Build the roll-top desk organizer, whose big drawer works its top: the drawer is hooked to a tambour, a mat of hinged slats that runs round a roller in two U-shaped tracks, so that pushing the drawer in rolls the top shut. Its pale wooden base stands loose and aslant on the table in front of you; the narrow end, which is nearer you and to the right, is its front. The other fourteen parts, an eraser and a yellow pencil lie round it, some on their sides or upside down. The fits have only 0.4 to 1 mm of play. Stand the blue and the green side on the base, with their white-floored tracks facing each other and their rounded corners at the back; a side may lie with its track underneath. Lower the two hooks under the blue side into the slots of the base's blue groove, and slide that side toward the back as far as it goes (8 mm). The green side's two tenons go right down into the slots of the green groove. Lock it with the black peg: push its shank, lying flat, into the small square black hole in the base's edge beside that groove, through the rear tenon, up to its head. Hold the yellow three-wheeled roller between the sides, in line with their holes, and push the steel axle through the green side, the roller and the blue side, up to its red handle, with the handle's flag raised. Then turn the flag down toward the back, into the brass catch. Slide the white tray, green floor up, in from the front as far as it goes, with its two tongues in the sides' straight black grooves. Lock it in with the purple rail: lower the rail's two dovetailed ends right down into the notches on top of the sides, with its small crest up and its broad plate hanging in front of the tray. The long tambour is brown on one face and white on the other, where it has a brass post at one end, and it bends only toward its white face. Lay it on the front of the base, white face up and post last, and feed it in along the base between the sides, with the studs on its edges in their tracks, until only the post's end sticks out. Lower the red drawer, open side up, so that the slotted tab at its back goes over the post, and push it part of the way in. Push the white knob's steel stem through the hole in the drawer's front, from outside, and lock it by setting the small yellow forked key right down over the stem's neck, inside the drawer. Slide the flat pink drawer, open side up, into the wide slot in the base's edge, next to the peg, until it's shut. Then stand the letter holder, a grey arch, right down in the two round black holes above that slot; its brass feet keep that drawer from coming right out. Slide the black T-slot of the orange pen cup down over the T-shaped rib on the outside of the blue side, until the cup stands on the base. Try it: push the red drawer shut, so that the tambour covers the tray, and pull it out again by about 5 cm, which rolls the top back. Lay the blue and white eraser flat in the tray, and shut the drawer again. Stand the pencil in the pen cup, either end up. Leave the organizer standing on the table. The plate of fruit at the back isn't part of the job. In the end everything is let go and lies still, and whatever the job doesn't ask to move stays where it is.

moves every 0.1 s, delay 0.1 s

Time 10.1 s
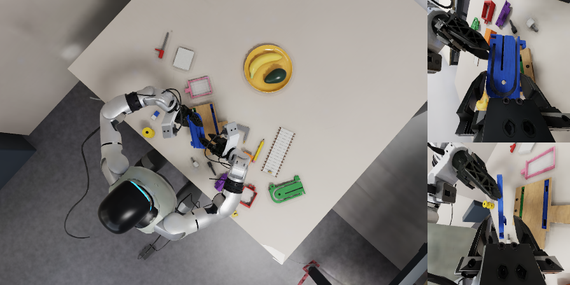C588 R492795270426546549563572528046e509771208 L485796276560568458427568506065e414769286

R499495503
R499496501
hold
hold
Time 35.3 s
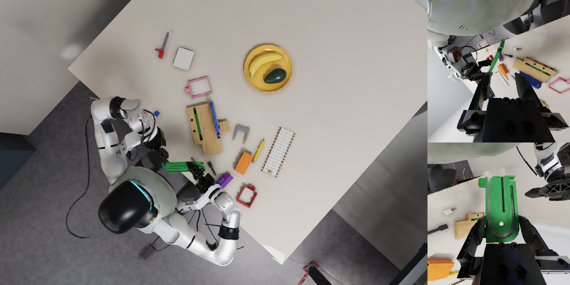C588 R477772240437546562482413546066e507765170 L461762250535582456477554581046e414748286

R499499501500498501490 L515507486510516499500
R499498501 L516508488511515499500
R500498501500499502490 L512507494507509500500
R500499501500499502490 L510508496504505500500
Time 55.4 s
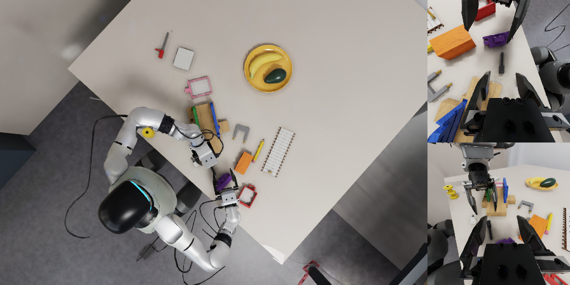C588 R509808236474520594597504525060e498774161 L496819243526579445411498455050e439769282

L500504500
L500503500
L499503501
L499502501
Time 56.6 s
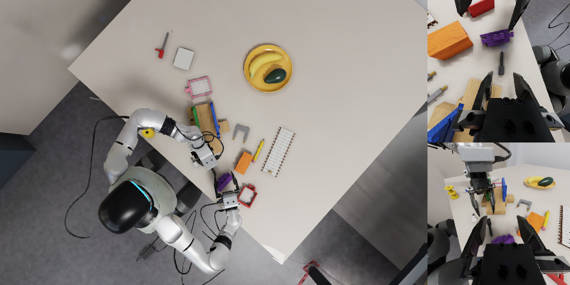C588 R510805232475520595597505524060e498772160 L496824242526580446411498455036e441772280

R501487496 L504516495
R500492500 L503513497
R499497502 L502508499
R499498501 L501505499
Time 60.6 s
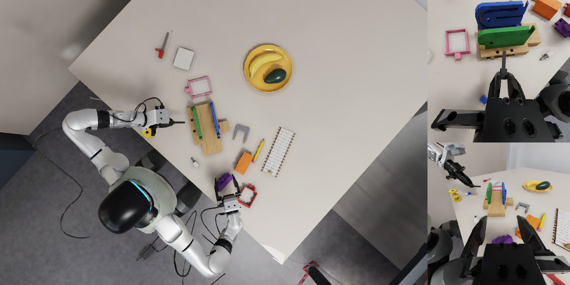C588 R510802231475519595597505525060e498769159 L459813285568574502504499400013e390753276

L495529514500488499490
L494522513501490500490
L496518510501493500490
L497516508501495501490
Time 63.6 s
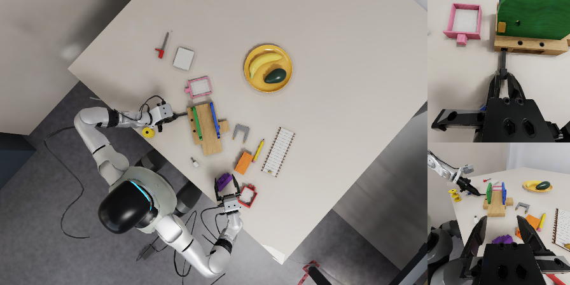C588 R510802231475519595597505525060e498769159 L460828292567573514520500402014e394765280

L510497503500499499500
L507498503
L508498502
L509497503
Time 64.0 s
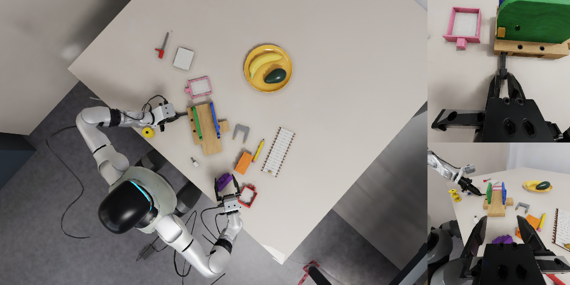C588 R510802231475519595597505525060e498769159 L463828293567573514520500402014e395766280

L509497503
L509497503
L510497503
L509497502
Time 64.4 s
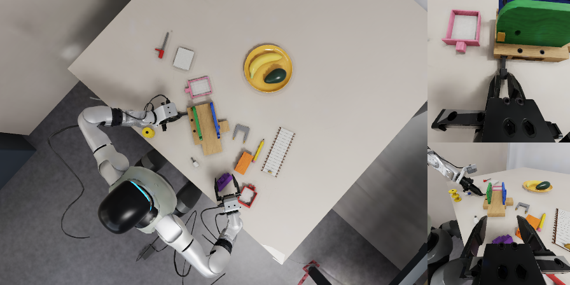C588 R510802231475519595597505525060e498769159 L465828293567573514520500402014e396767281

L509497502
L510497503
L509497503
L509497503
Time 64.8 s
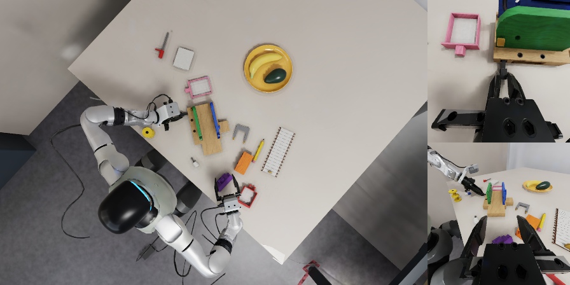C588 R510802231475519595597505525060e498769159 L467828294567573514520500402014e398768282

L510496502
L510496502
L509497502
L509498502
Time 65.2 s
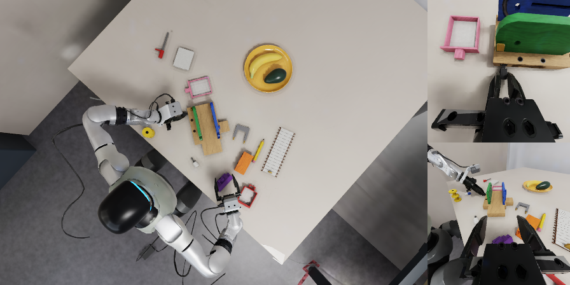C588 R510802231475519595597505525060e498769159 L469828294567573514520500402014e399769282

L508498502
L505498501
L503498501
L503498501
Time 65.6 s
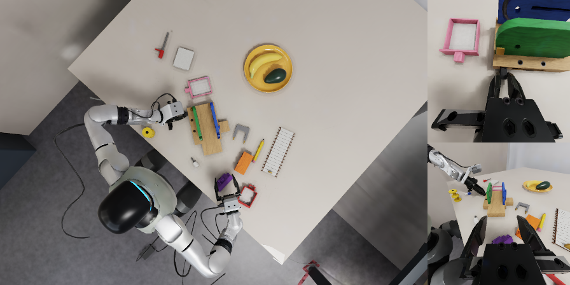C588 R510802231475519595597505525060e498769159 L470828295567573514521500402014e400770282

L503498501
L503498501
L502498500
L502498500
L502498500
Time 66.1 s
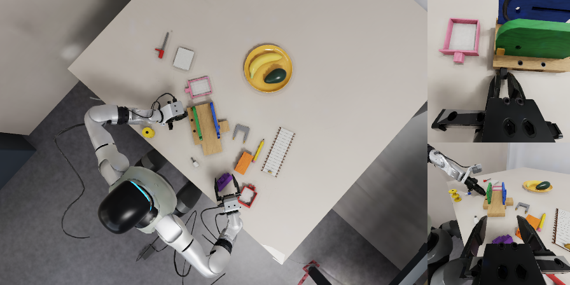C588 R510802231475519595597505525060e498769159 L471828295567573514521500402014e400770283

L502498500
L501498500
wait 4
L502499501
L503500501
L503500501
L502500501
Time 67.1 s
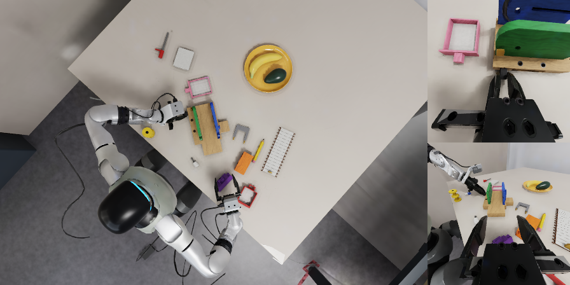C588 R510802231475519595597505525060e498769159 L471828295567573514521500402014e401770283

hold
hold
hold
hold
hold
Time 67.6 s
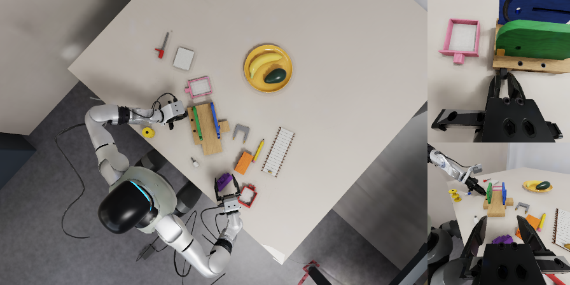C588 R510802231475519595597505525060e498769159 L471828295567573514521500402014e401770283

L501500500500500500514
L500500500500500500509
L498501500
L496503500
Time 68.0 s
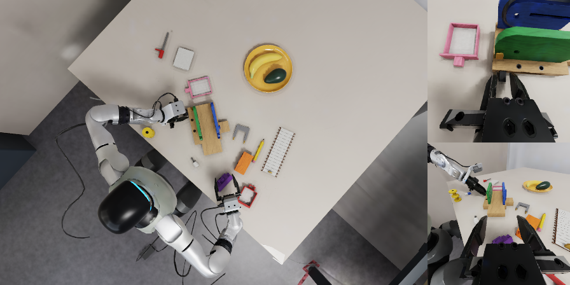C588 R510802231475519595597505525060e498769159 L472827295568572514521500402024e401770283

L497503500
L497502499
L497502499
L494493498
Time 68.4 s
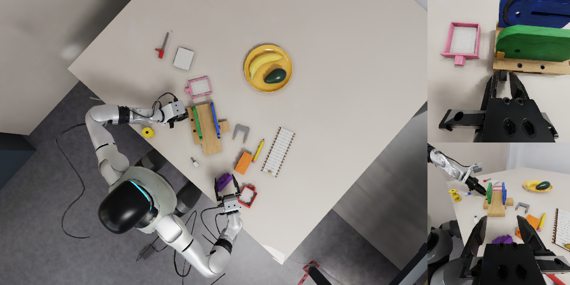C588 R510802231475519595597505525060e498769159 L472827295568572515521500402023e401770283

L491485497
L487479495500502501500
L489476493500505500500
L488476491500512501500
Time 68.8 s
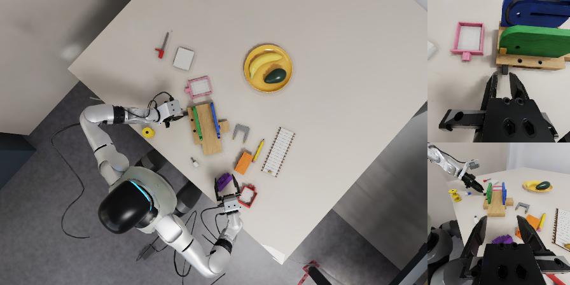C588 R510802231475519595597505525060e498769159 L467821295566574515520502402023e397764281

L486478489500517502500
L483481488501520504510
L481483488502522504510
L481485488502523504517
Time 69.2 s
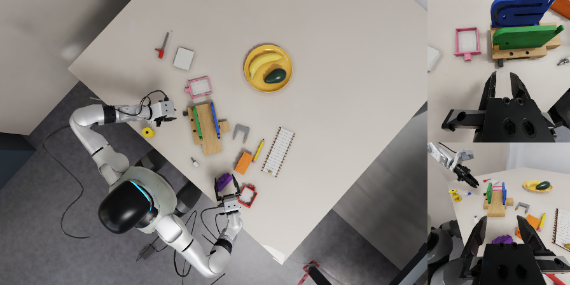C588 R510802231475519595597505525060e498769159 L461814292565576501500502400032e392756278

L480487489502523504511
L481487490502523504516
L479488491503522504511
L478489492503522504517
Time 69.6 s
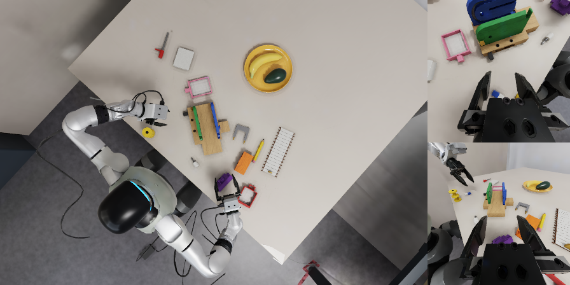C588 R510802231475519595597505525060e498769159 L454810287559579485473502404052e389750275

L478489492503522504512
L477490492502522504507
L476490492502521504500
L477491492503521504500
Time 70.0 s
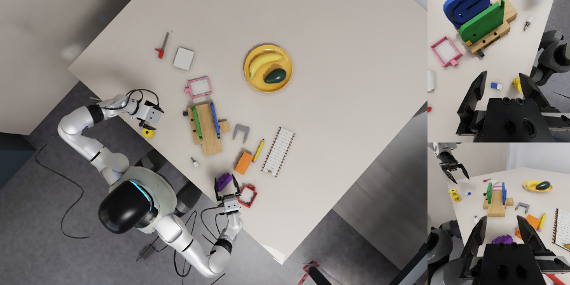C588 R510802231475519595597505525060e498769159 L447806284550582473448503414064e388747272

L477492492503521505500
L478495492502522505500
L478496492502522505500
L481500492502521504500
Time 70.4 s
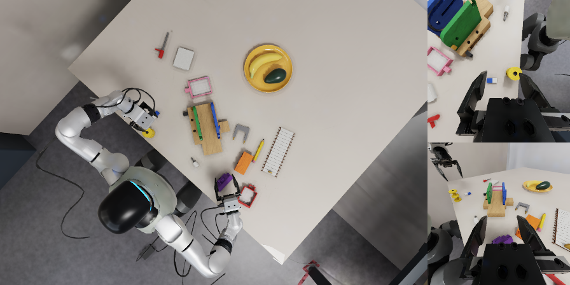C588 R510802231475519595597505525060e498769159 L440804280537585463428502431064e387745271

L483502492503519504500
L488503495502513503500
L491505496501511503500
L494507497501510503500
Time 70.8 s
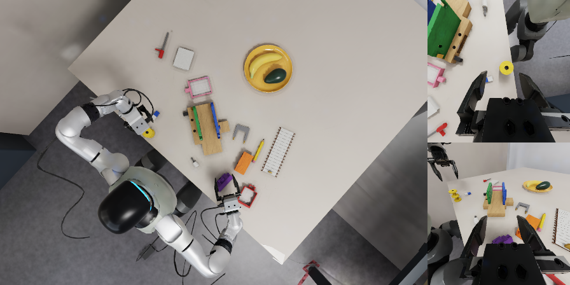C588 R510802231475519595597505525060e498769159 L436804277527587459416501446064e387746271

L495508497501510503500
L496508498501506502500
L497508498500503501500
L498508498
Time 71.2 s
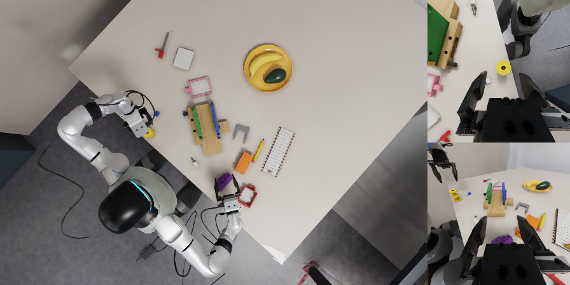C588 R510802231475519595597505525060e498769159 L434807276521588458411499455064e388747273

L498507498
L498504499
L498503499
L498502499
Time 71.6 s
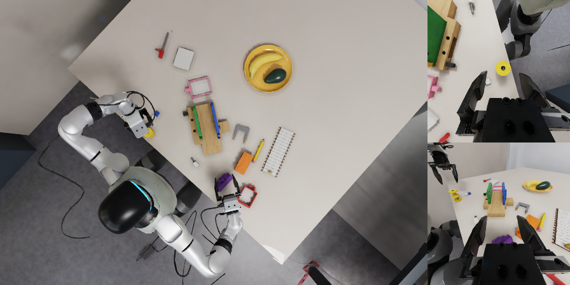C588 R510802231475519595597505525060e498769159 L435808275521588458411499454064e388748273

L498502499
L498502499
L498502499
hold
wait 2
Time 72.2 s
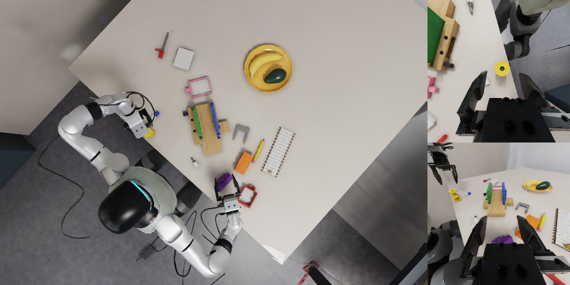C588 R510802231475519595597505525060e498769159 L434808275521588457411498454064e388748273

hold
L501508499
L502516497
L503522495501499500494
L502523495501499500494
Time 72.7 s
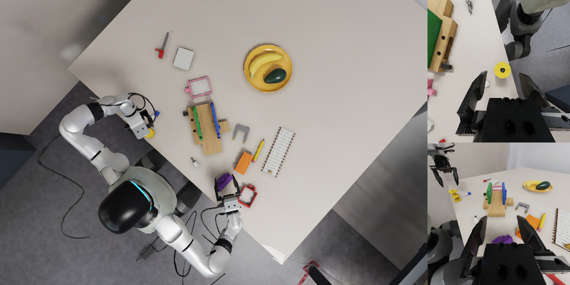C588 R510802231475519595597505525060e498769159 L435813274521588457411499454062e389749274

L502518495
L502513496
L501508498
L500505498
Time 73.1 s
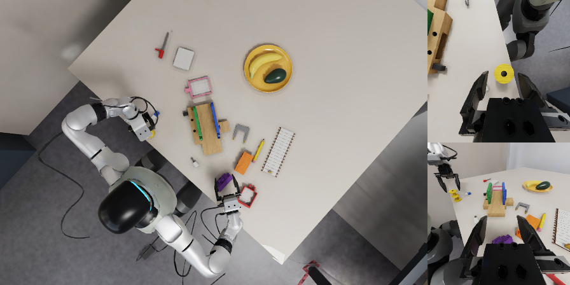C588 R510802231475519595597505525060e498769159 L436818273522588458412499453059e389752276

R499499502500498498500 L500503499500500501460
R498499503500496497500 L500501499500500501460
R495498507499492494500 L500491499500500500460
R493497509499490492500 L501482499500500500462
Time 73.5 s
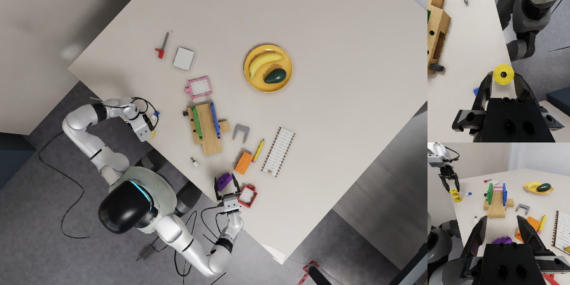C588 R510801233471519594596502529060e499769160 L435818273521588458412499453040e389751275

R491495513498487489500 L505471500502503496462
R488494516498485487500 L511465499503505492462
R486492520498483486500 L516461499506508488490
R485491522498483487500 L522461498508510486490
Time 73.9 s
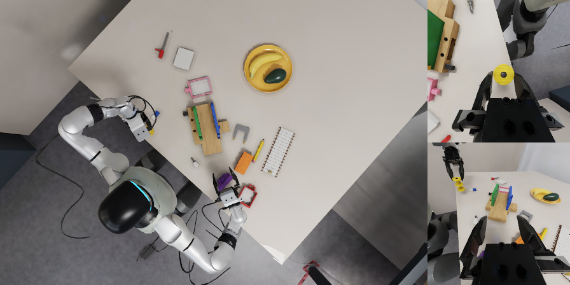C588 R506798239459525588589488545060e501769163 L437808274525589462410507457040e388747273

R490494514498488491500 L518472498506508489490
R489494515498488491500 L520478498506508489490
R488491519498486489500 L524479500507509487490
R485486525499483487500 L532478501510512484490
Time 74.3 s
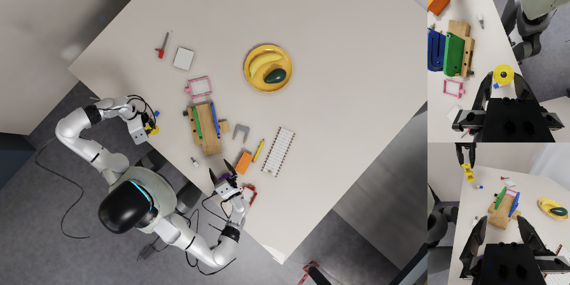C588 R502794246448531579577478560060e505769169 L444799273533588467408522468040e388746272

R485487524498483487500 L535481501511512483490
R485488524497483487500 L535486502512512483490
R487488525497484486500 L534488503512512483490
R489490525497485486500 L534489503512512483490
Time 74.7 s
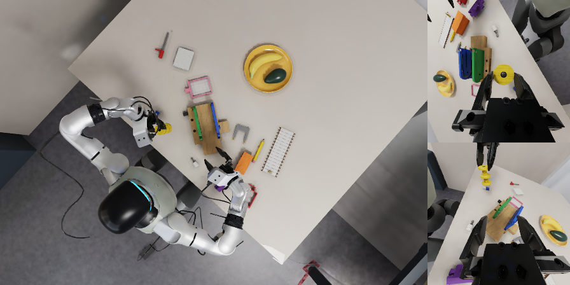C588 R496788254438540568560468573060e509769178 L454795273544585470410540483040e389748274

R489491525497485486500 L533490505512511483490
R487493525498484486500 L532492505512511483490
R487495524498484485500 L530493505513511483490
R486500523498485486500 L524495504512509485490
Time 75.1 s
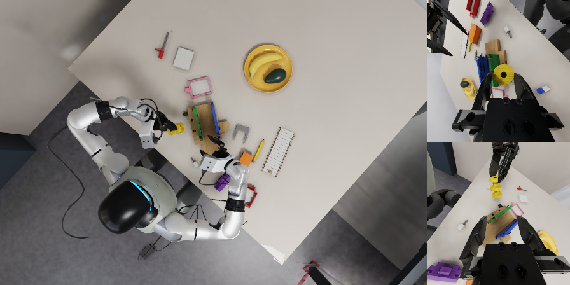C588 R489784264433551553537461584060e512768191 L465793273555579473418558502040e394753279

R487503520498487487500 L519496504510508487490
R490504515499490490500 L513497503507506491490
R493504512500494493500 L509497502505504494490
R493504510501496495500 L506497502503502495490
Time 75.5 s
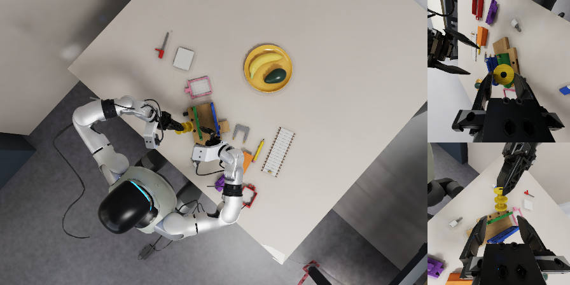C588 R484786270433562541517459590060e511767203 L470793273563574475427567515040e396755281

R493503509501497496500 L505497501502501496490
R494501508501498497500 L504497501502501496490
R495500508501498497500 L504497501502501497490
R495500508 L504497500502502497490
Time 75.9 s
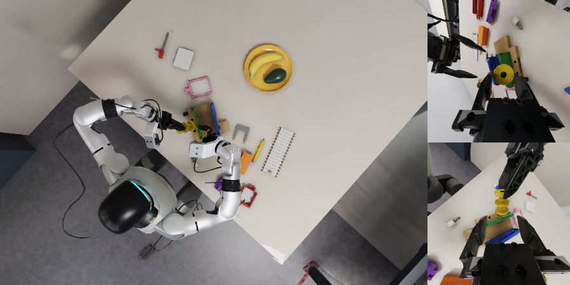C588 R481788272433564538513459590060e510767206 L471793273564572476429569517040e396756281

R494501507 L504497500502502497490
R494501507 L504497501502501497490
R496499505 L504497501501501497490
R497498504 L504496501
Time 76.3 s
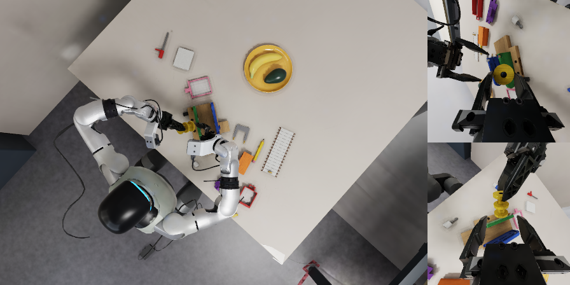C588 R480790273434565538512459591060e510767208 L471793273565572475431570519040e397756281

R499497503 L503496500
R499497503 L502496500
R499496502 L502495500
R499496502 L502496501
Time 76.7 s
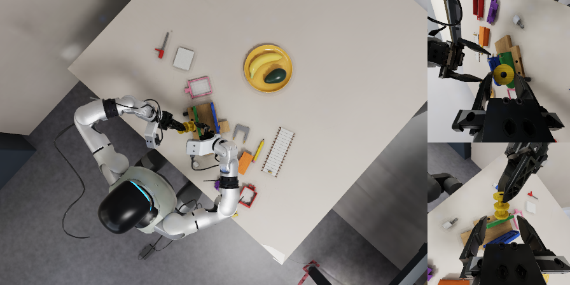C588 R479790274434565538512459591060e509767208 L472793273566571475432570519040e397756282

R499496502 L501497501
R499497502 L501498500
R499498501
hold
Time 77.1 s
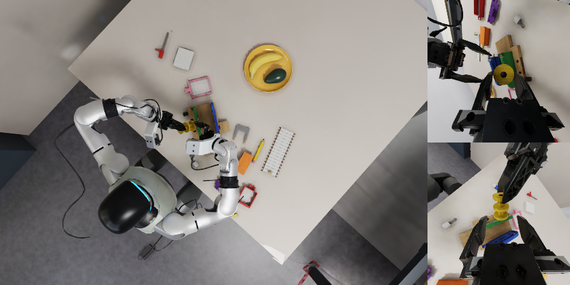C588 R479789274434565538512458590060e509767208 L472793273566571475432571520040e397756282

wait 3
R494504503
R490508505501500501500
R490509505
R491511503500500501492
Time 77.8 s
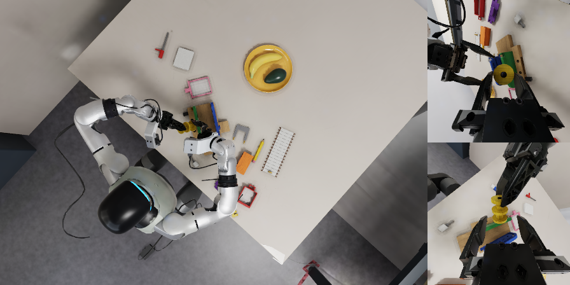C588 R477789275434564539512457590060e509768209 L472792274566571475432571520040e397756282

R492511503499500500492
R492511503499500500495
R493510503
R495508502
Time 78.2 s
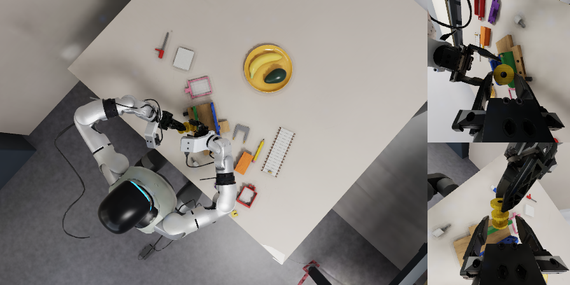C588 R474792277434564540511456589053e508769211 L472792274566571475432571520040e397756282

R496508501
R496509502
R496508501
R497507501
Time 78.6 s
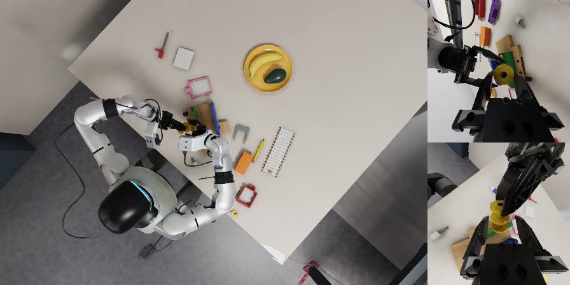C588 R472793278434564539511456589053e507770212 L472792273566571475432571520040e397756282

R500506500498501501460
R499505499498501501460
R500504500499501501461
R500503500499501501462
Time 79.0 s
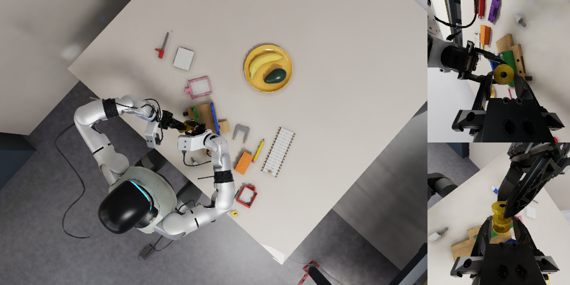C588 R472794278434564539511457590039e507770212 L472792274567571476432571519040e397756282

R500503500499501501462
R500503500
R500503500
R501502500
R501502499
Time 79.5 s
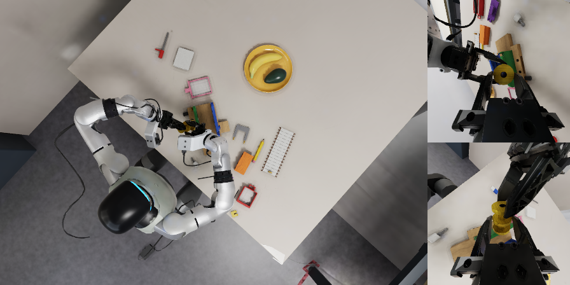C588 R472794278433564539511457589039e507770212 L472793274566571476431570519040e397756282

hold
L500500499500500500514
L501500499500500499512
L501499499500500499510
R500498500 L499501502
R499498500 L499502502
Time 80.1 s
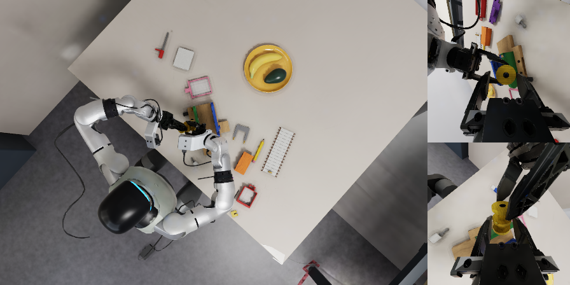C588 R472795278434564539513458590039e507771212 L473792273567570475433572519051e397756281

R499498500 L499502502
R499498500 L492495505
R499498500 L485488508501499502500
L483481509
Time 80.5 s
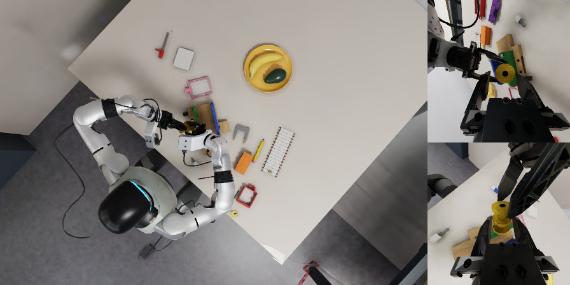C588 R472795278434564539513458590039e507771212 L470791275566571476432570520051e396755281

L486477510498499500500
R500492502501499497490 L492480510495493496500
R501486504501499494490 L497485510492487494500
R503483506500500489490 L502489511490482493500
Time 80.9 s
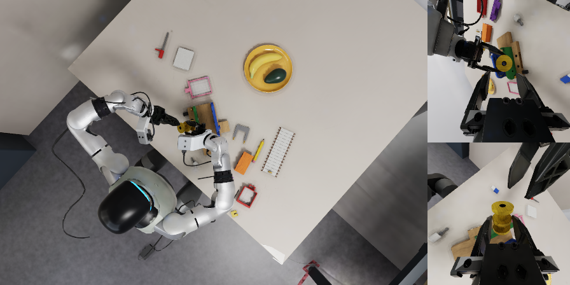C588 R472794278435565539511457590039e507769213 L466785278568570478432572515051e393751278

R506483508499501486490 L504492512488481493500
R510487511498501482490 L503495515488480493500
R514491514497502480490 L502497517488480493500
R518495516498502479490 L502499518488480493500
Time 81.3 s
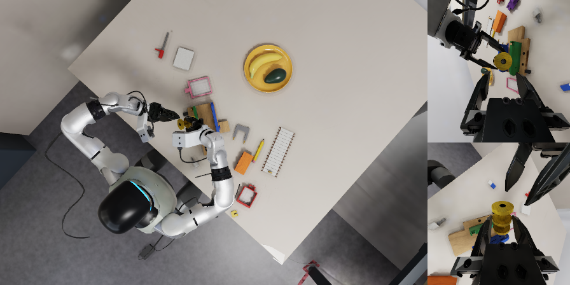C588 R473786282449577538499456590039e506761217 L467781284579560488439578489051e389748274

R522498517498503478490 L501501519488480493500
R524501518499503478490 L500503520488480493495
R524504518500503478490 L499505521488480493495
R525509517500503478490 L499506521488480493500
